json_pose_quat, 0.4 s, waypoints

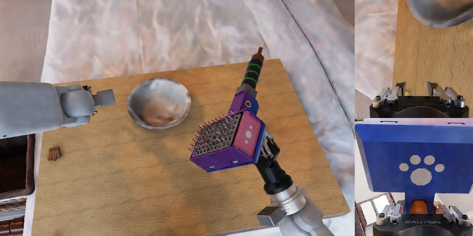R 441 -154 414, 74 49 47, -20 -50 84, 42. L 650 286 193, 61 15 -78, -75 -21 -63, 41. Camera 86 -6 977, 53 0 -85, 0 -100 0
{"right": {"position": [0.441, -0.154, 0.414], "rotation": [0.282, 0.312, 0.410, 0.809], "gripper": 0.042}, "left": {"position": [0.650, 0.286, 0.193], "rotation": [0.261, -0.748, 0.573, -0.210], "gripper": 0.041}}

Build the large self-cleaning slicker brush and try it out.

{"right": {"rotation": [0.283, 0.312, 0.411, 0.809], "gripper": 0.028}, "left": {"position": [0.710, 0.366, 0.128], "rotation": [0.405, -0.755, 0.486, -0.175], "gripper": 0.040}}
